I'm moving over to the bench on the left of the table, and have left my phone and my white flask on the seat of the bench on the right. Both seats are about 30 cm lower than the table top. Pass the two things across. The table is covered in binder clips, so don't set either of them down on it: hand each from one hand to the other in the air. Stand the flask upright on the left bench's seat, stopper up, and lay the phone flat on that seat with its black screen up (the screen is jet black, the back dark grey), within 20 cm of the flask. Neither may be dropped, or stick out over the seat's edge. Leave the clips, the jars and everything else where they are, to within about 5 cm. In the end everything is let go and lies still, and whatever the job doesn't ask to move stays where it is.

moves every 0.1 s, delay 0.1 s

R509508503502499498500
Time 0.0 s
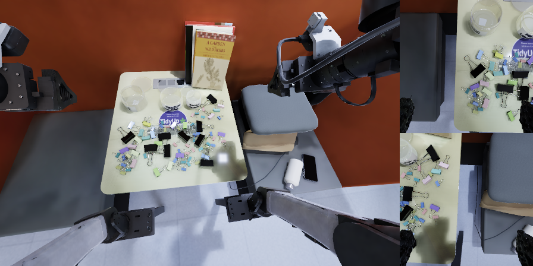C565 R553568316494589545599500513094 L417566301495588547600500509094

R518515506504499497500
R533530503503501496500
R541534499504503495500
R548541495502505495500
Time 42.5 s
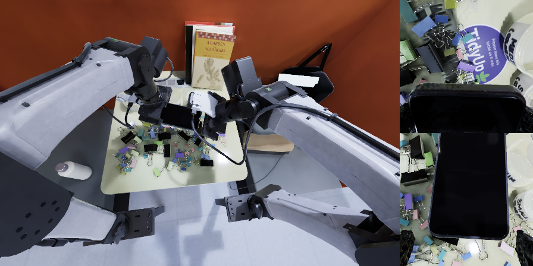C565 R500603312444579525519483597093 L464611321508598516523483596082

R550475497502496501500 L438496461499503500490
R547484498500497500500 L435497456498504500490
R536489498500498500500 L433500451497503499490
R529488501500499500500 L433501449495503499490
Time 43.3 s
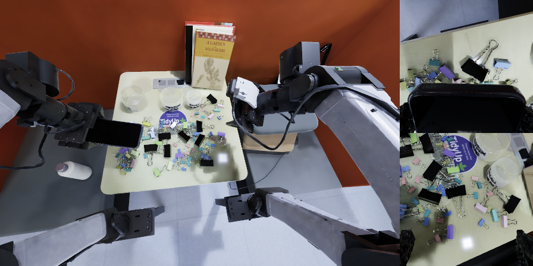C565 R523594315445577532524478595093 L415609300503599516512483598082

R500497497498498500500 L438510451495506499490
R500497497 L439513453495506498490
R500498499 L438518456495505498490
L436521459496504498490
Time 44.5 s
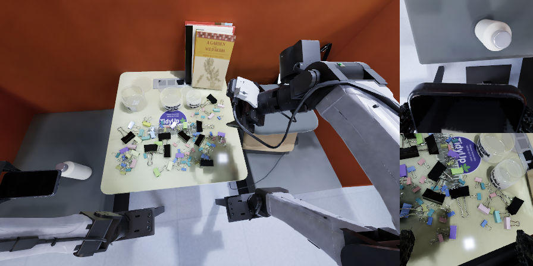C565 R523593314444577529522480596093 L347635263499600508495492600082

L460576478496498503490
L467580479496498502490
L472581480496498502490
L474582481496497501490
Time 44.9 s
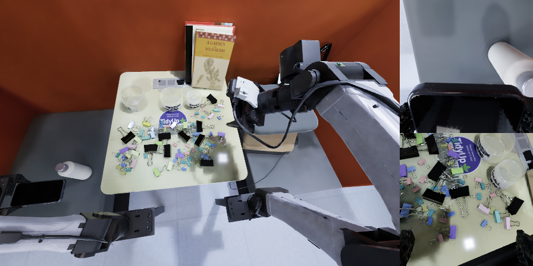C565 R523593314444577529522480596093 L336659257500600505491495599082

L477582481496497501490
L479583481496497500490
L484578483496498500490
L488573484497499499490
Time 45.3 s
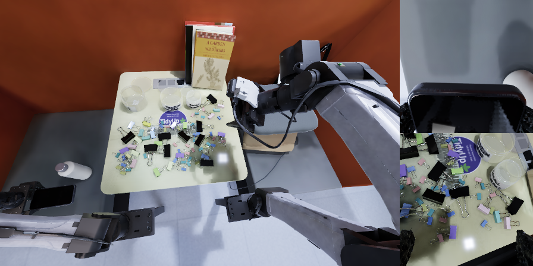C565 R523593314444577529522480596093 L329685253500600503487497599082

L495563486497499499490
L499555488
L505543490497500498490
L508536491498501497490
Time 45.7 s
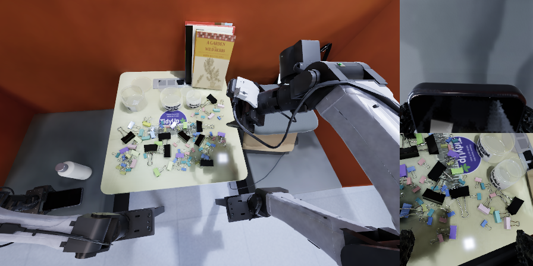C565 R523593314444577529522480596093 L325704251499600502485498599082

L509524492498501497490
L509516492498501497490
L510511492498501497490
L510511492498501497490
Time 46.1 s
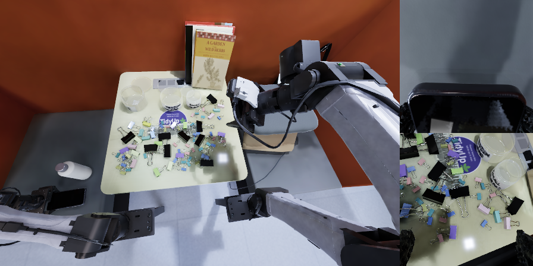C565 R523593314444577529522480596093 L324709251499600502485498599082

L512511492498501497490
L512511492498501497490
L512511492498501496490
L512510494498500496490
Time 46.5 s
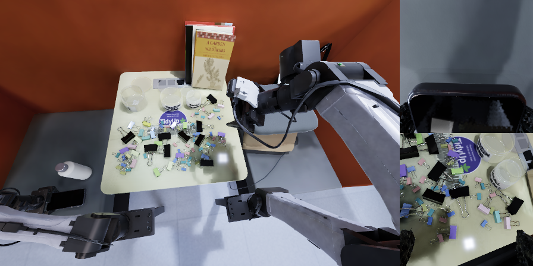C565 R523593314444577529522480596093 L324709251499600501486499599082

L509506496499500497490
L505501499
L502498500
L502498500
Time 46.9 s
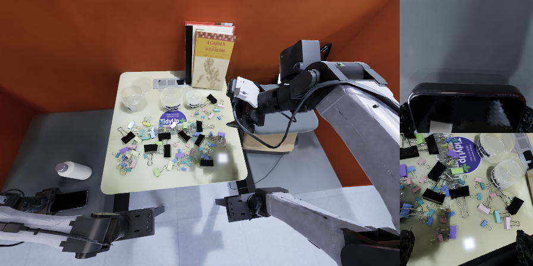C565 R523593314444577529522480596093 L326712249501600500486500599082

L502498500
L502498500
L502498500
L502498500
L501498500
L500497500
L499497500
L499497500
L499503500
L499508501
L498510501
L498512500
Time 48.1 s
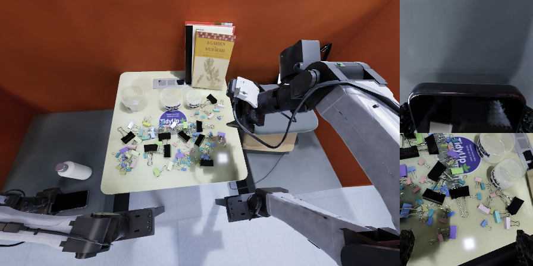C565 R523593314444577529522480596093 L327712249501600500486500599082

L500515500
L502517500
L502518500
L501517500
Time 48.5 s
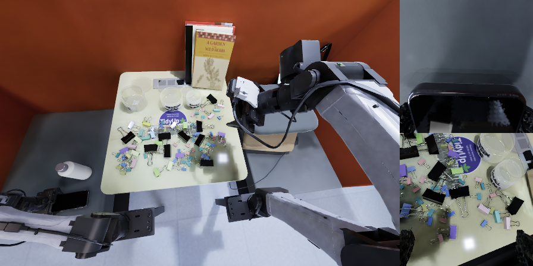C565 R523593314444577529522480596093 L327714249502600500486500599082

L500513500
L499510501
L498509501
L498509501
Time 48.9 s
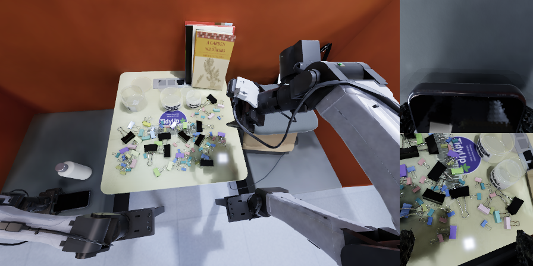C565 R523593314444577529522480596093 L327715249502600500486500599082

L499509501
L500509500
L501508500
L500505500
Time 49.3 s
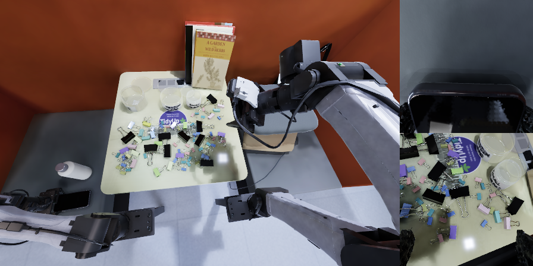C565 R523593314444577529522480596093 L327716249502600500486500599082

L499504501
L500504500
L501504500
L501504500
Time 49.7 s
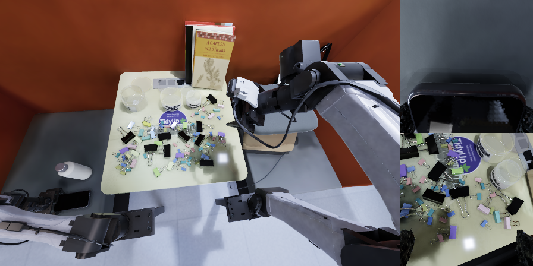C565 R523593314444577529522480596093 L326717249502600500486500599082

L501504500
L501504500
L501503500
L501503500
L501503500
L501503500
L501501500
L500499500
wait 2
L500500500499500500514
L500500500499500500514
L500497500499500500512
L502494500
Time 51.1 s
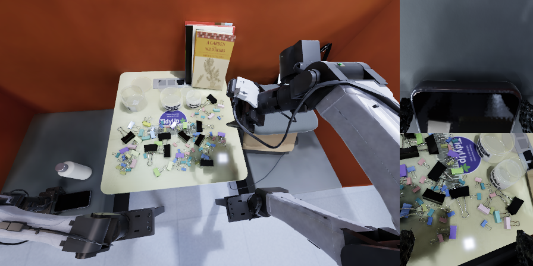C565 R523593314444577529522480596093 L326717249501600500486500599093

L502491500
L503489500
L504483500
L506477500499500498500
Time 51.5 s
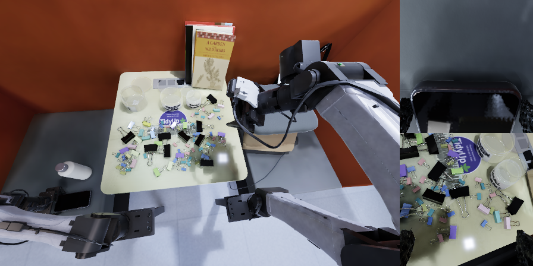C565 R523593314444577529522480596093 L327717249501600500486500599094

L505464500
L501451500499500498500
L494436501
L485425502500500503500
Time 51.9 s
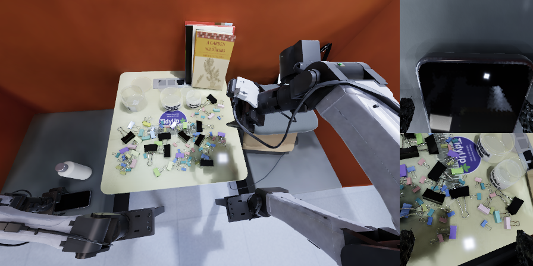C565 R523593314444577529522480596093 L332712248506600499486502599094

L482427502500500504500
L486435502500500504500
L492454501
L500469500
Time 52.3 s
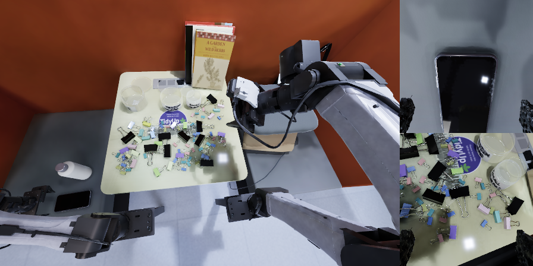C565 R523593314444577529522480596093 L326698249501600500486500599094

L502476500
L501477500
L500477501
L499477501
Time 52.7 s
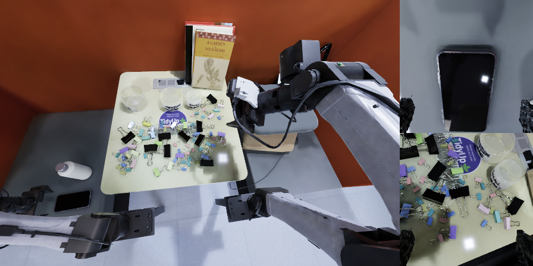C565 R523593314444577529522480596093 L327697249502600500486500599094

L497478501
L493480501
L494487501
L498496501
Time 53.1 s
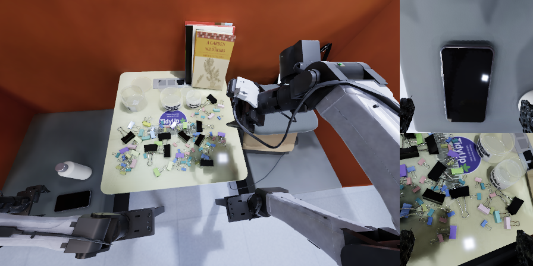C565 R523593314444577529522480596093 L326692249502600500486500599094

L503502500
L504504500
L502504499
L501503500
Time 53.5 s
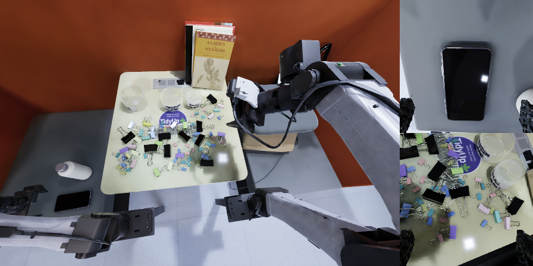C565 R523593314444577529522480596093 L326691249502600500486500599094

L500503500
L500503500
L500503500
L500503500
L500502500
L500503500
L500503500
L500502500
L500502500
L500502500
L500502500
L500502500
L500502500
L500502500
L500502500
L500502500
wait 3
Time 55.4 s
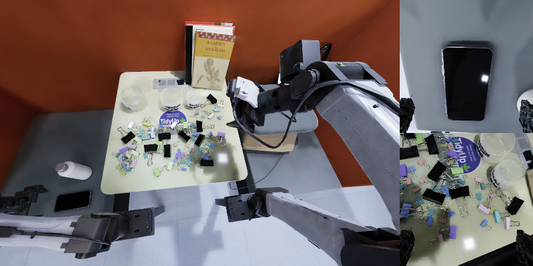C565 R523593314444577529522480596093 L326691249502600500485501599094

done
